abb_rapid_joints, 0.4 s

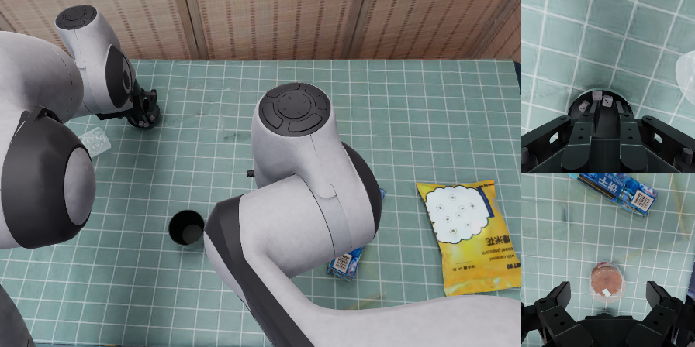R joints 12 -21 19 -153 10 133 65, 336 -46 203, 0 0 -100, -100 -7 0, 85. L joints -6 35 11 -111 -11 144 134, 618 301 30, 0 0 -100, -23 97 0, 19. Camera 141 -27 850, 37 3 -93, 2 -100 -3
T_ROB_R: MoveAbsJ [12.4,-20.6,19.3,-153.3,9.5,133.0,65.3], vmax, fine, tool0;
T_ROB_R: g_MoveTo 84.9;
T_ROB_L: MoveAbsJ [-6.4,34.9,11.4,-110.9,-11.3,144.5,133.7], vmax, fine, tool0;
T_ROB_L: g_MoveTo 18.7;

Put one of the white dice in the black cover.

T_ROB_R: g_MoveTo 85.0;
T_ROB_L: MoveAbsJ [-7.0,32.1,12.1,-111.7,-10.5,142.6,133.1], vmax, fine, tool0;
T_ROB_L: g_MoveTo 0.0;
